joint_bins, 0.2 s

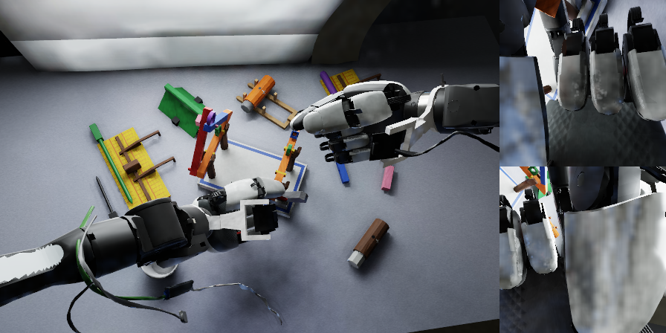R joints -12 -55 69 46 -37 0, 420 -44 283, -4 96 28, -43 -27 86, 25, tips 23 99 80, 27 51 86, 23 74 8, 40 72 -2, 58 70 -13. L joints 32 -69 52 22 34 -115, 395 -18 115, 72 -69 -2, -1 2 -100, 10, tips 35 -89 67, 36 -57 74, 15 -76 6, 30 -74 -6, 46 -72 -18. Camera 166 40 744, 40 -2 -92, -6 -100 0

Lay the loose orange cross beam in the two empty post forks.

128 128 128 128 128 128 81 128 128 128 128 128 128 128 128 128 128 128 128 128 128 128 128 128 128 128 128 128 0 128 128 128 128 128 128 128 128 128 128 128 128 128 128 128
